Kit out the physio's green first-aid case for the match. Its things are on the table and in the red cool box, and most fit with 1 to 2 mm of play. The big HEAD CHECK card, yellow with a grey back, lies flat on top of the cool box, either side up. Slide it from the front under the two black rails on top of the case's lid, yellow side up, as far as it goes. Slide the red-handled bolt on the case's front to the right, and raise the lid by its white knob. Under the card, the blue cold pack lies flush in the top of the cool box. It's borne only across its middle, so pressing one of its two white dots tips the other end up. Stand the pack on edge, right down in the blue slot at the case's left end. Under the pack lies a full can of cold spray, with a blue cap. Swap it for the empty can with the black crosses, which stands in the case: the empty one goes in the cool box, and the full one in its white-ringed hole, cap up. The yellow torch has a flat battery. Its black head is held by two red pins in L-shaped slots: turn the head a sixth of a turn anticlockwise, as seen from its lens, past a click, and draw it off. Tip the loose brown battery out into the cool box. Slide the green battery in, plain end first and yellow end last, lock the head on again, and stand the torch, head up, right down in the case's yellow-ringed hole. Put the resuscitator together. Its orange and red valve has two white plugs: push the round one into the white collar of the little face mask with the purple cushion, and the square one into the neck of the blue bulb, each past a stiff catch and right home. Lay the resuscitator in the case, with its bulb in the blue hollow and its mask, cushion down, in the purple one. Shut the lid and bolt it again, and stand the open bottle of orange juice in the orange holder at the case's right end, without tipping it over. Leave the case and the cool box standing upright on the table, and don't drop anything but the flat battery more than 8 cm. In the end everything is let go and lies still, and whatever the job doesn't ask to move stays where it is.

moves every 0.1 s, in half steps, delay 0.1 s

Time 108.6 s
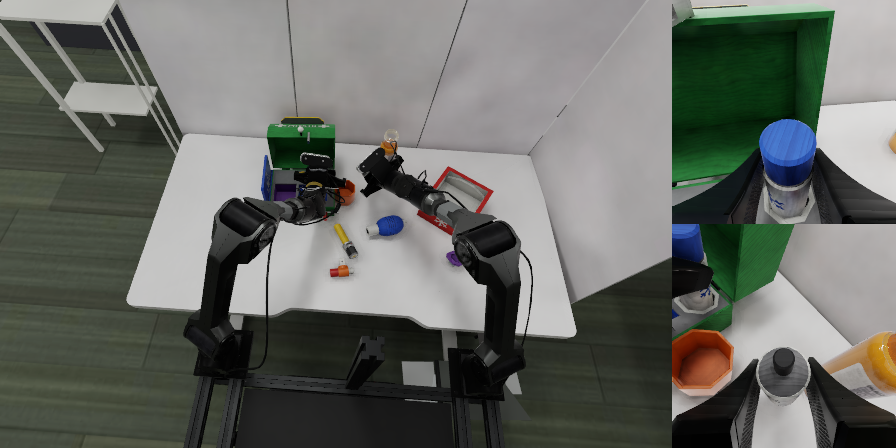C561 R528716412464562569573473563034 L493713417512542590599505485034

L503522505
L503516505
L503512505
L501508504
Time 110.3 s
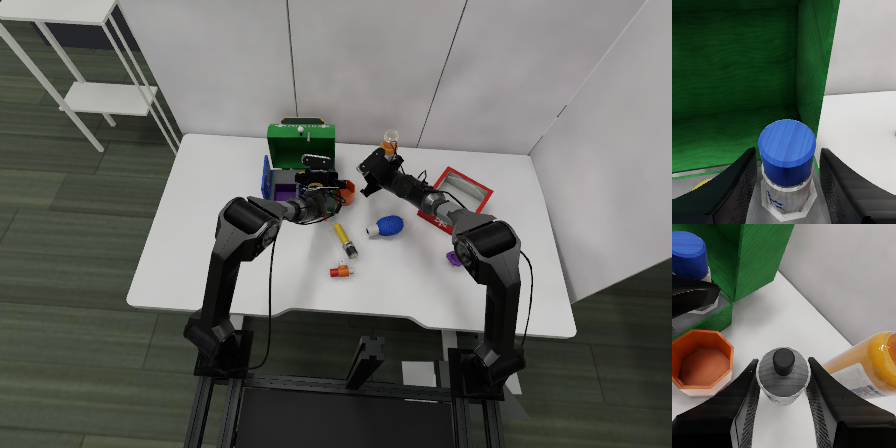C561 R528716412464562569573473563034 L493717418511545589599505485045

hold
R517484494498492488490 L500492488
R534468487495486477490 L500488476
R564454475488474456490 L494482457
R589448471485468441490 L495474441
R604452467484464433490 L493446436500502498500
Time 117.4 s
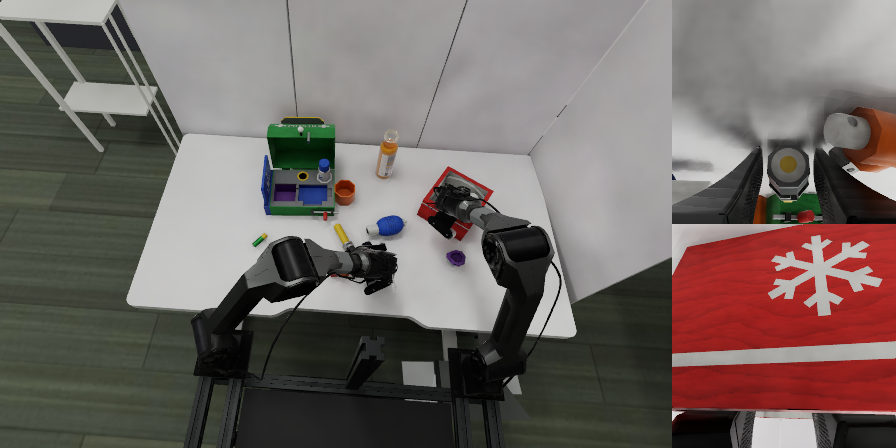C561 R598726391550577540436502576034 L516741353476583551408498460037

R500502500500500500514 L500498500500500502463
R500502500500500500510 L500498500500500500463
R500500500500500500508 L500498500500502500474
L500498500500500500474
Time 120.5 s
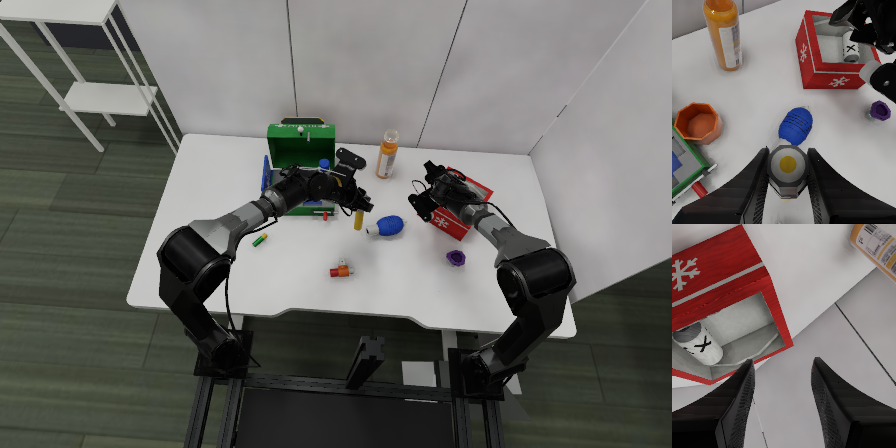C561 R573699395523573564443457570043 L519688375555576536573477436026

R368364533548484568500 L461458559465426438490
R364372520544482571500 L452468562465424440490
R363376512539482575500 L446474563465424440490
R358394501533480578500 L438484561464422442490
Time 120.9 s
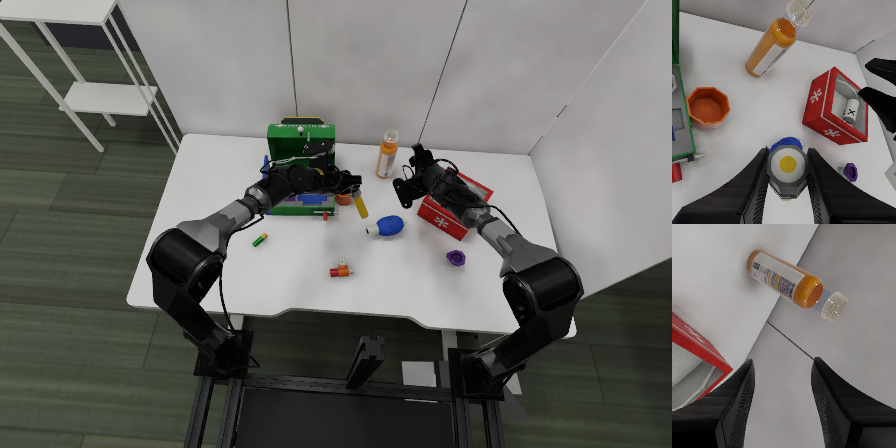C561 R555686399496562578460427556043 L510686383559567544580445477026

R356410490524480581500 L430492560464422444490
R354444478512478583500 L422504559464422446490
R355472470502478583500 L417512556463422448490
R368514464490480577500 L416520548467426453490
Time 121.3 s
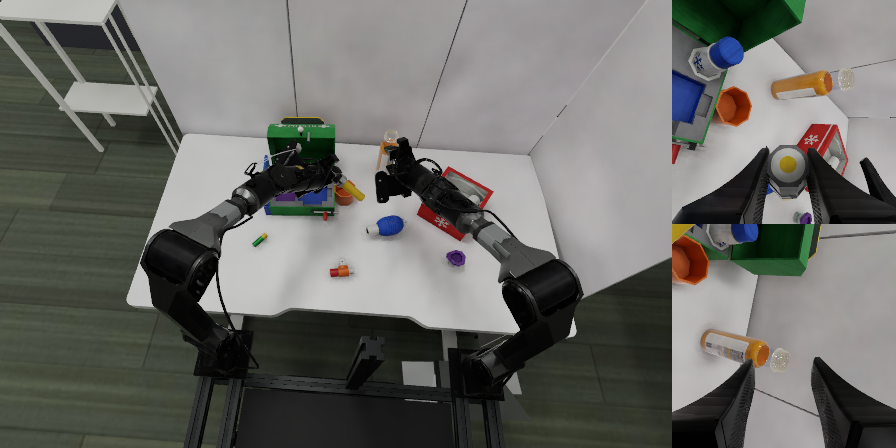C561 R536679398471550582485413547043 L499690390556563553565426519026

R378546461481482572500 L419528540470430457490
R402562465477488557500 L437528529476444468490
R419564474477490545500 L452526521481458477490
R438538495487494530500 L474516514490476486490
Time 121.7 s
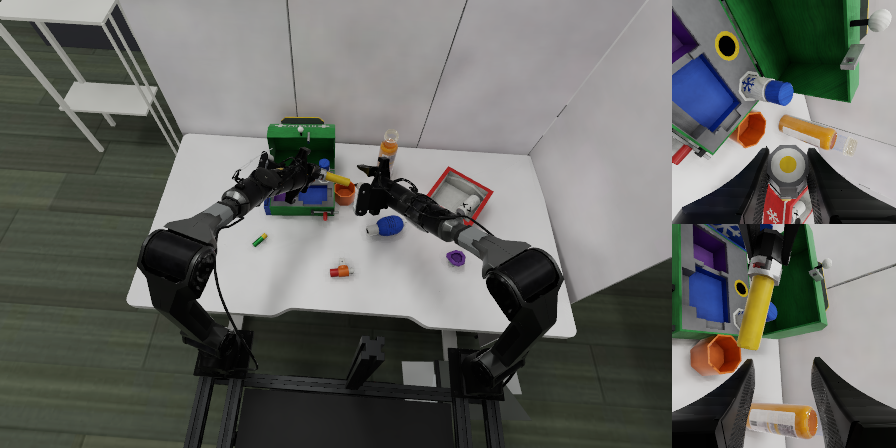C561 R517693391447545572515421560043 L484697395546563562532422554026

R448512512497494520500 L486506510495488493490
R459486514506496513500 L495498509501494496490
R470466514510496512500 L497494508
R474456508511496510500 L499494508
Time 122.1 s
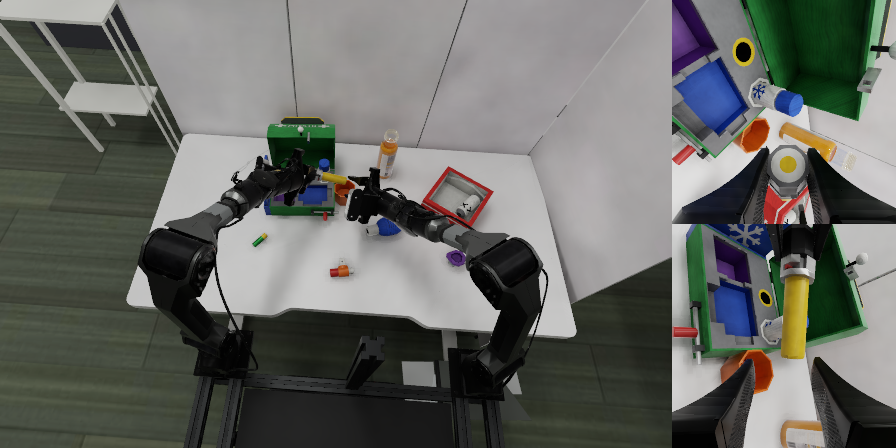C561 R512703391444547568520428567043 L482699395545564563525424559027

R477456507511494510500 L499494508
R479458505511494510500 L499496506
R479460505511494508500 L499496504
R481466503509496505500 L499496504
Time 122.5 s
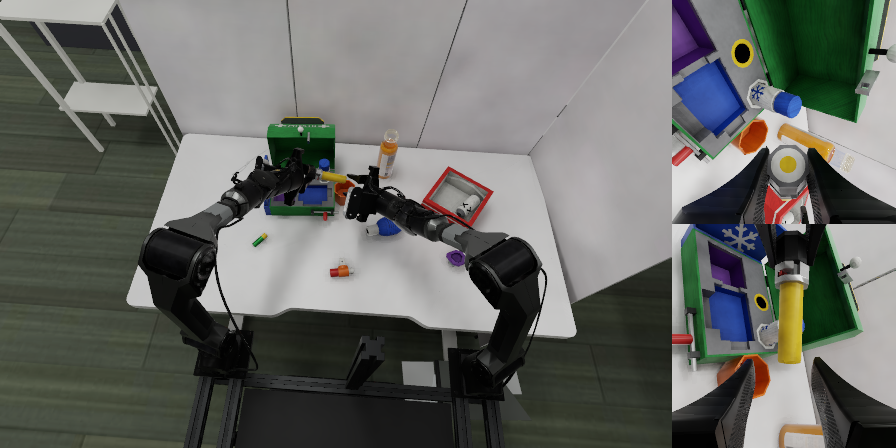C561 R511701392443545569522428566043 L482699396544563564524423559027

R488476500508496503500 L500496502
R494486499
R498492500
R502494500
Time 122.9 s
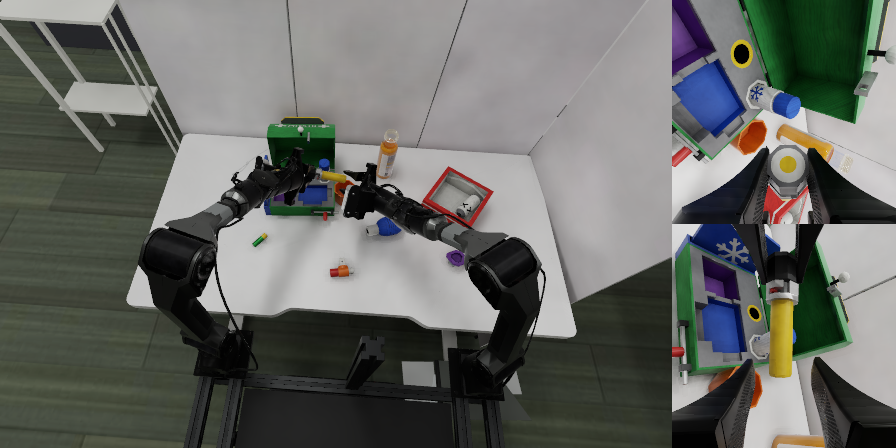C561 R509698392441542569522426564043 L482699396544563564524423559027

R502496500
R502496500
R500496500
hold
hold
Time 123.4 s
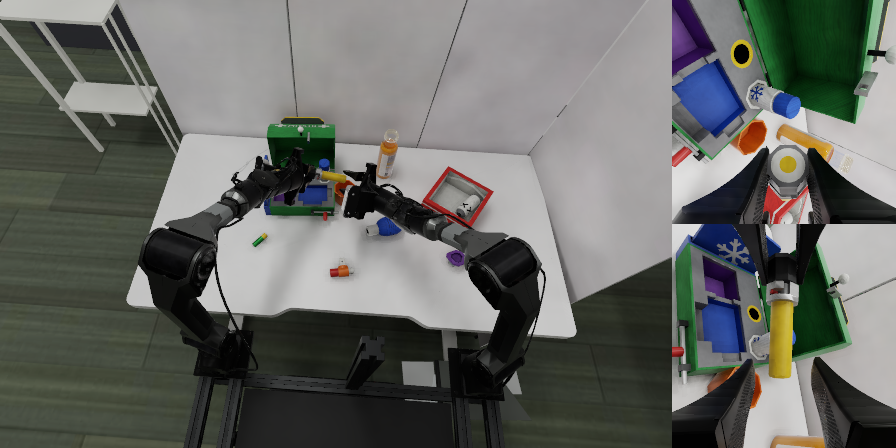C561 R509698392441542569521426564043 L482699396544563564524423559027

hold
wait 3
R495504505498502502493
R490508511498502502493
R483516520495502503500
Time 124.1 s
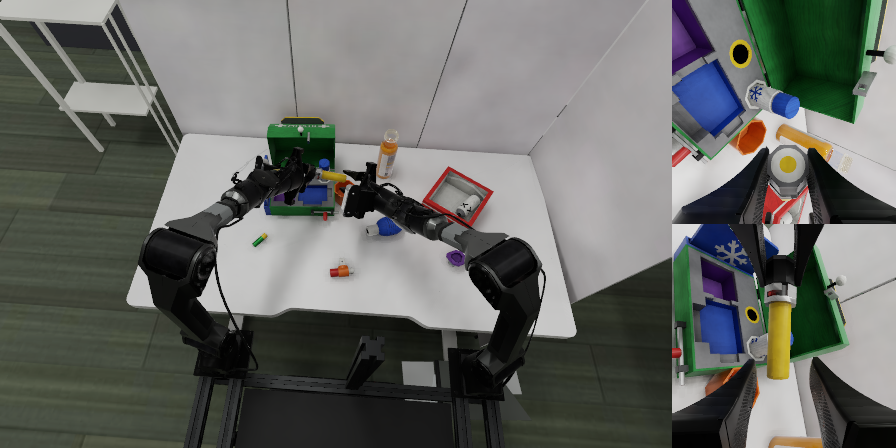C561 R508697393440541569522425563039 L482698396544563564524423559027

R478528525493502503500
R478538525490504502500
R481538521490504502500
R483536516490504502500
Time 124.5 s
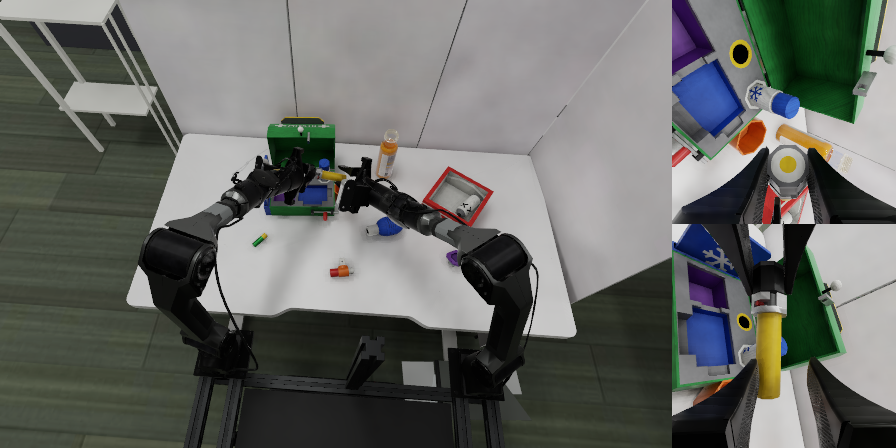C561 R505697397440539569524425562037 L482698396544563564524423559027

R488534514490504502500
R495532509490504500500 L504500499
R499530506490504500500 L507502497
R502528502492502499500 L507502495
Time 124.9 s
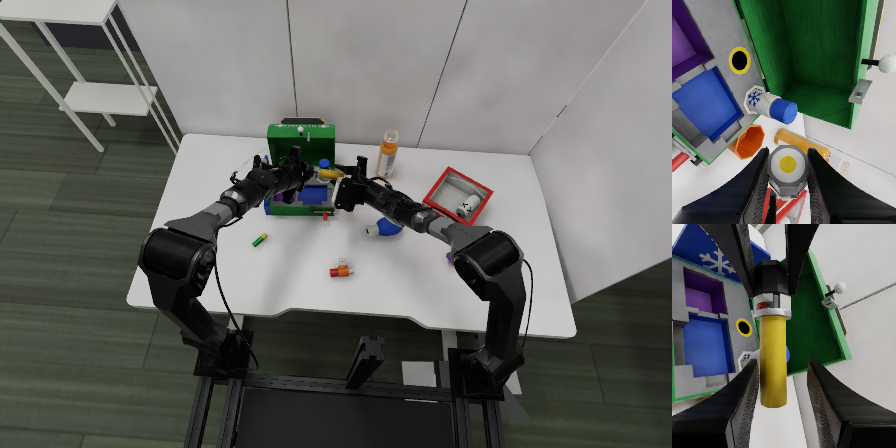C561 R502699398439539569525427563037 L481698397543562565523423559027

R504526503492502499500 L505502495
R504524501492502499500 L503502496
R502524500492502499500
R502522500494502497500
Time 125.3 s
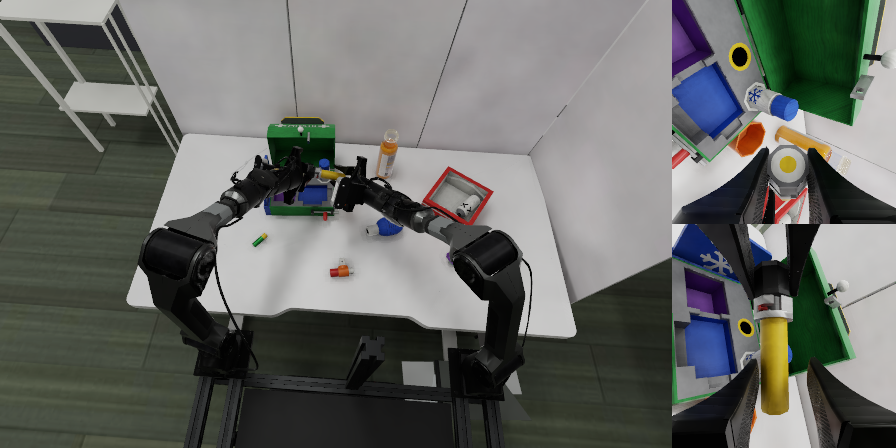C561 R502700398439540569526428564037 L481698397544563564523423559027

R502514500
R502506500
hold
hold
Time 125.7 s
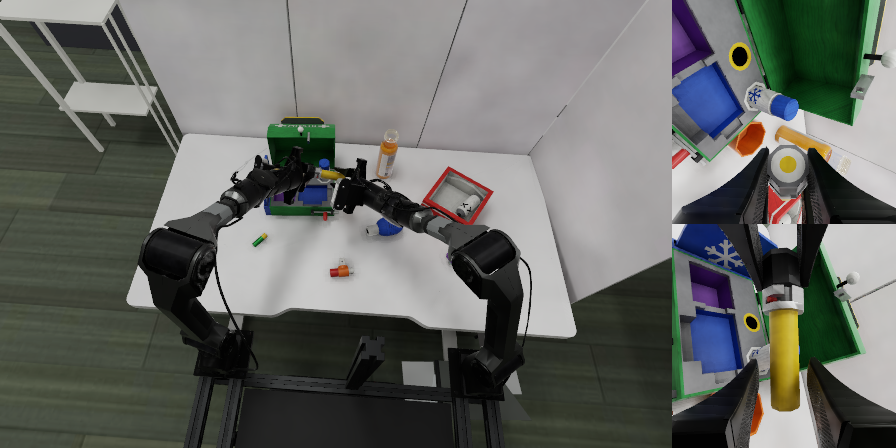C561 R503702398440542568525429566037 L481698397544563564523423559027

hold
R500500500500500500464
R500500500500500500464
R500498500500500500479
R500500500500500500480
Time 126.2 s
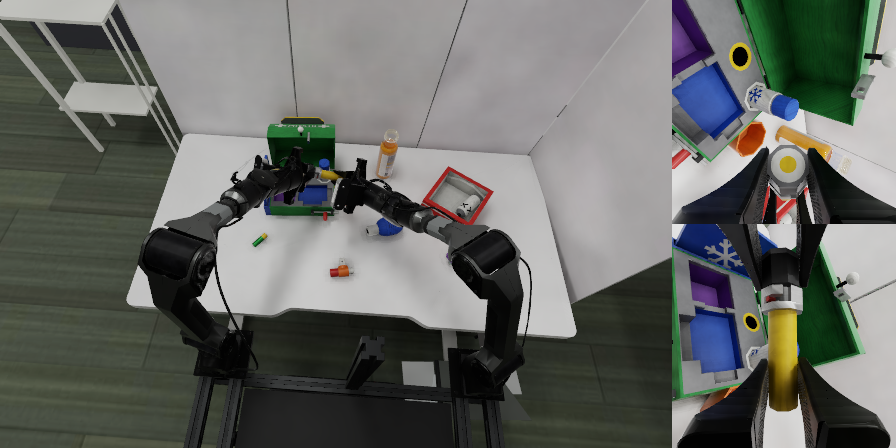C561 R503702398440542568525429566021 L481698397544563564524423559027

R500500500500500500480
R500500500500500500480
R500500500504502501490 L500500500494498501490
R500500500510504501490 L500500500490496500490
R502500500518506501490 L502500500480494499490
R502498502526508502490 L502500500474492500490
R502500502530510502490 L500502498470490499490
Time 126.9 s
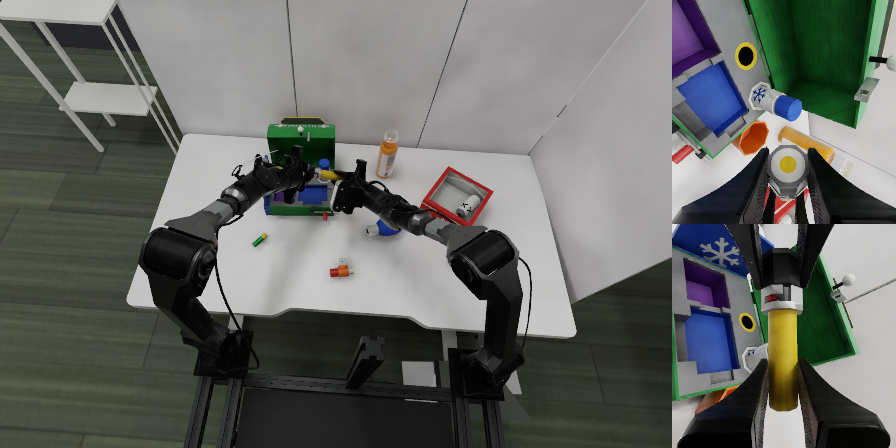C561 R503702399442538572526425561021 L481698396543567561522427564027

R502500500530510501490 L498504498468490499490
R502500500530510501490 L498504498468490499490
R504500503532510501490 L500504498466490499490
R502500500532510501490 L498504498465490501490
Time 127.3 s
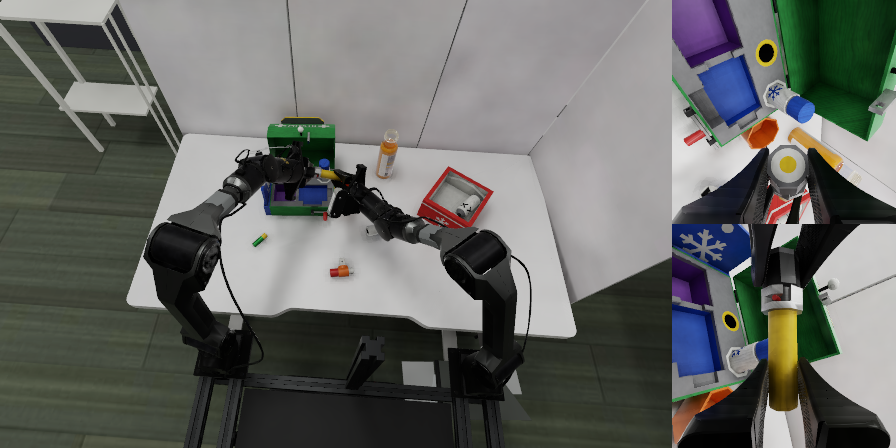C561 R503701399445525580529416547021 L481698396540576551518439577027

R502500500532510501490 L499504496467490501490
R502498498533510499490 L499502496467490501490
R502498498533510499490 L499502496468490499490
R502498498528510500490 L501502496470492499490
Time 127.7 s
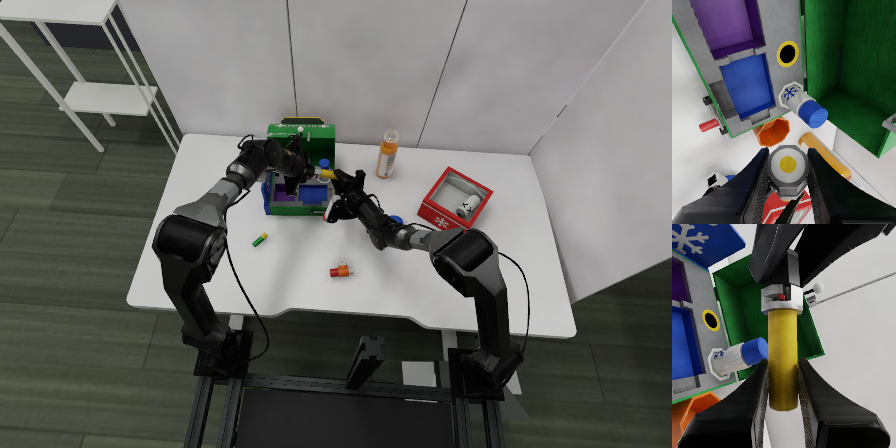C561 R503700399449511585531410530021 L481699395537585539514454588027

R503500496524508500490 L501502496474492498490
R503500496514506500490 L501502496484494500490
R503500496508502499490 L501502496492496501490
L496500497
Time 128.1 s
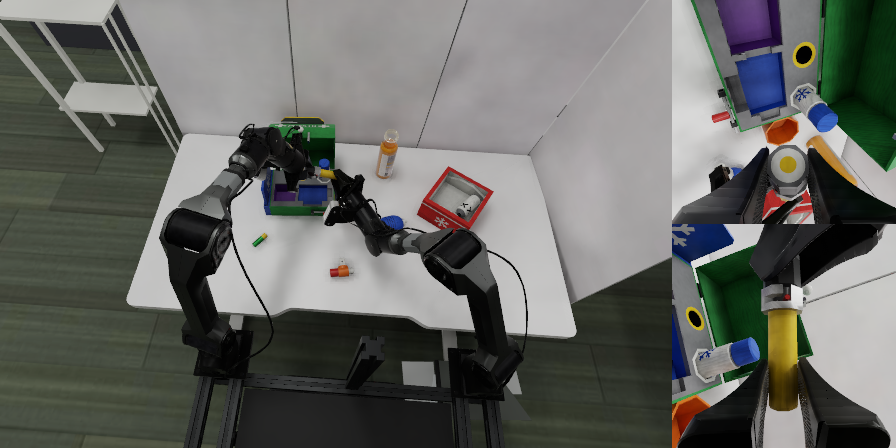C561 R503699399452501588532407518021 L481699394536589530511464593027

L492500499
L482496499
L472494500
L465490501
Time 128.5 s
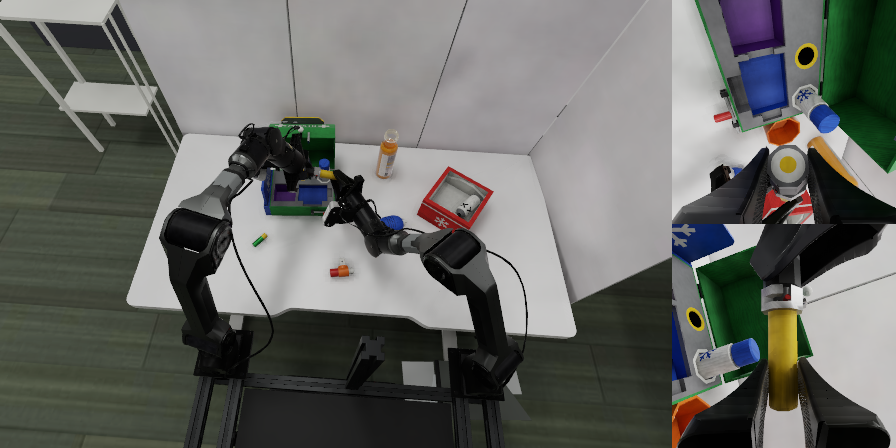C561 R503700399452501588532407518021 L480699394535589529511465593027

L462488500
L474490500
R502496500 L484494500
R502496502 L492498499
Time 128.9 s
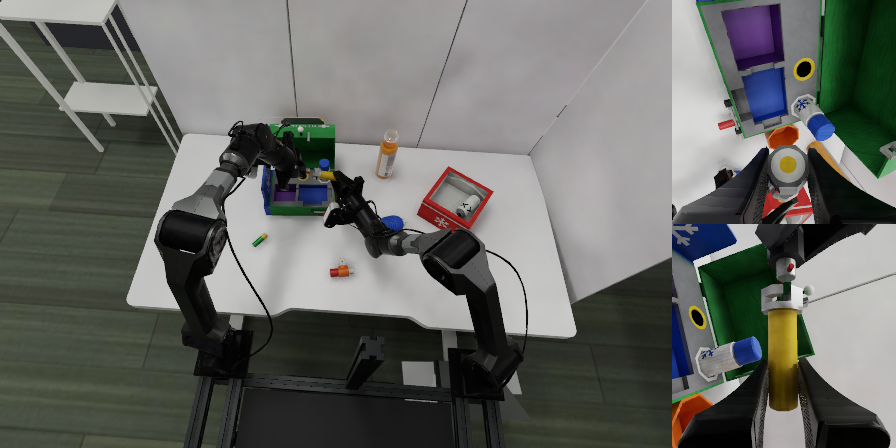C561 R503700399452500588531407518021 L475697394535589529511466593027

L494500497
L494500499
L494500499
hold
hold
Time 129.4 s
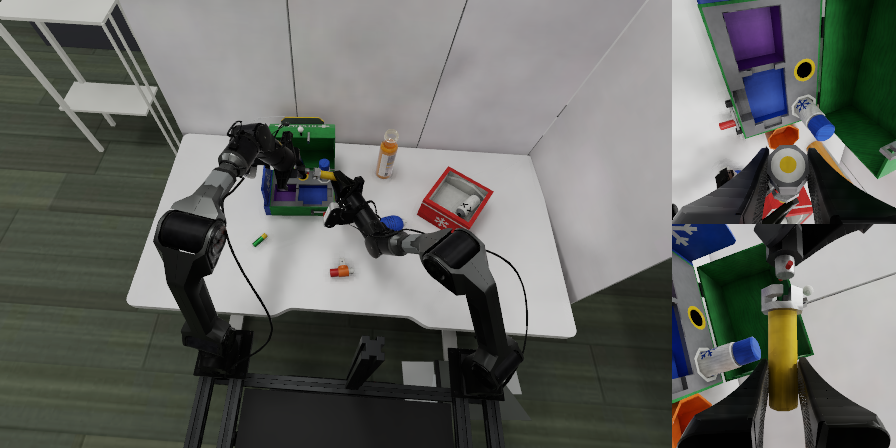C561 R503700399452500588532407517021 L475697394535589529511466593027

hold
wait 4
R508492485489496504490
R519486468476490509490
R540484451455486514490 L528504500507512497490
